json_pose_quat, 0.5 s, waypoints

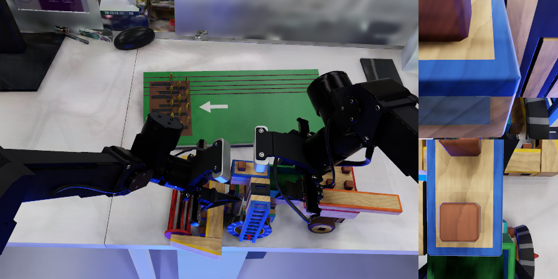R 310 -128 131, -1 38 -92, 100 0 -1, 52. L 310 -50 81, 0 -92 -40, -100 0 0, 31. Camera -10 8 700, 57 0 -82, 7 -100 5
{"right": {"position": [0.310, -0.128, 0.131], "rotation": [0.142, -0.694, -0.692, -0.135], "gripper": 0.052}, "left": {"position": [0.310, -0.050, 0.081], "rotation": [0.388, 0.590, -0.591, 0.389], "gripper": 0.031}}

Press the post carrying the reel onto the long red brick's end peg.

{"right": {"position": [0.308, -0.118, 0.134], "rotation": [0.157, -0.684, -0.697, -0.148], "gripper": 0.011}, "left": {"position": [0.307, -0.053, 0.083], "rotation": [0.390, 0.586, -0.595, 0.388], "gripper": 0.000}}
